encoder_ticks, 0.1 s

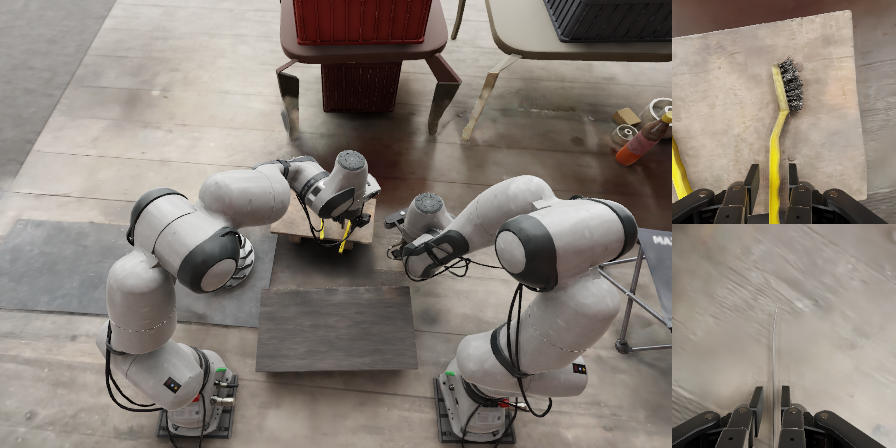R joints -6 15 24 -152 -22 164 11, 381 -235 20, -1 0 -100, 44 -90 0, 19. L joints -34 26 -10 -111 6 136 -33, 451 -34 105, 0 1 -100, -26 -97 0, 28. Camera -108 -17 1210, 46 2 -89, 2 -100 -1
1975,2217,2320,320,1802,3912,2170,19,1664,2346,1934,784,2120,3600,1673,28

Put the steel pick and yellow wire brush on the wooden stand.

1992,2234,2300,328,1778,3920,2190,20,1662,2351,1936,780,2121,3611,1671,28
